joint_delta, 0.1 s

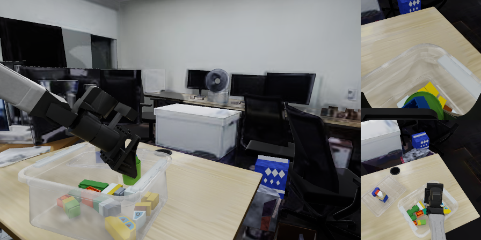R joints -20 100 64 -3 -1 0, 434 -156 121, 74 -25 -63, -33 -94 0, 55. Camera 75 -589 401, 79 57 -23, 60 -80 3

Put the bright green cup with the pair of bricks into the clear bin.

R491518468535510505460
